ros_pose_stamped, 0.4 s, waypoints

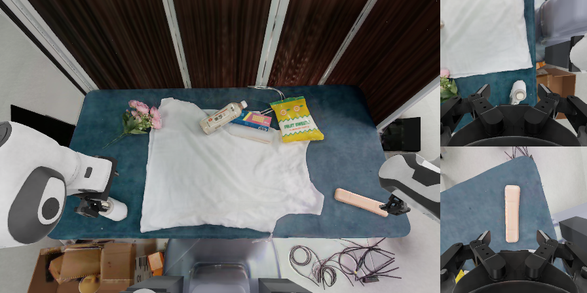R 376 -546 150, 1 0 -100, -95 33 -1, 85. L 342 294 297, 2 -3 -100, -100 6 -2, 85. Camera 212 -28 878, 42 3 -91, 2 -100 -3
right_pose: {position: {x: 0.3758, y: -0.5464, z: 0.1498}, orientation: {x: -0.581, y: 0.814, z: -0.002, w: 0.002}}
right_gripper: {position: 0.0848}
left_pose: {position: {x: 0.3415, y: 0.2939, z: 0.2972}, orientation: {x: 0.686, y: -0.727, z: 0.015, w: 0.004}}
left_gripper: {position: 0.0850}

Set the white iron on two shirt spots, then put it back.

right_pose: {position: {x: 0.3758, y: -0.5464, z: 0.1498}, orientation: {x: -0.581, y: 0.814, z: -0.002, w: 0.001}}
right_gripper: {position: 0.0850}
left_pose: {position: {x: 0.3482, y: 0.4495, z: 0.1928}, orientation: {x: 0.561, y: -0.828, z: 0.001, w: 0.003}}
